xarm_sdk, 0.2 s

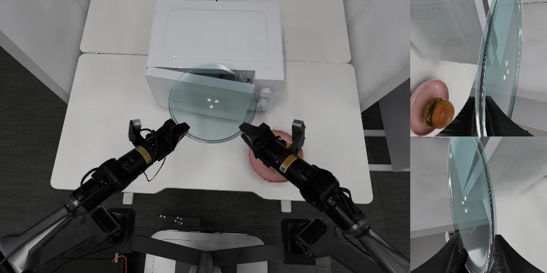R 247 -87 351, 66 65 -38, -28 -26 -92, 31. L 257 78 323, 67 -62 -41, 29 -29 91, 8. Camera 14 4 1000, 31 2 -95, 5 -100 -1
right.set_servo_cartesian([247.4, -86.7, 350.8, -112.4, 0.7, -45.9])
right.set_gripper_position(263)
left.set_servo_cartesian([257.4, 78.4, 323.2, 114.2, -0.7, 47.0])
left.set_gripper_position(67)

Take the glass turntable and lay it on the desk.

right.set_servo_cartesian([244.9, -102.7, 331.5, -119.2, -5.3, -45.9])
right.set_gripper_position(265)
left.set_servo_cartesian([255.2, 101.0, 320.1, 114.5, -1.8, 48.8])
left.set_gripper_position(0)
